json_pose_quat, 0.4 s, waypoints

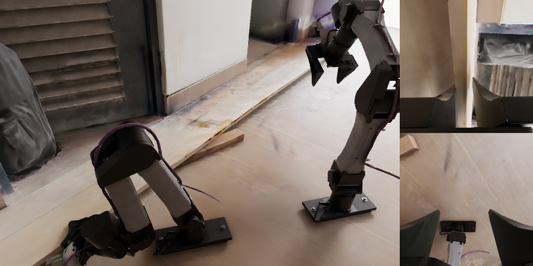R 267 -275 313, 46 0 -89, 1 -100 0, 87. L 79 549 42, 53 80 -27, 22 17 96, 21. Camera -541 340 746, 80 -19 -57, -23 -97 0
{"right": {"position": [0.267, -0.275, 0.313], "rotation": [0.002, -0.972, -0.003, -0.236], "gripper": 0.087}, "left": {"position": [0.079, 0.549, 0.042], "rotation": [0.148, 0.263, 0.752, 0.587], "gripper": 0.021}}

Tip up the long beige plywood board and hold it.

{"right": {"position": [0.270, -0.264, 0.307], "rotation": [0.011, -0.971, -0.029, -0.238]}, "left": {"position": [0.081, 0.550, 0.051], "rotation": [0.148, 0.262, 0.756, 0.581], "gripper": 0.000}}
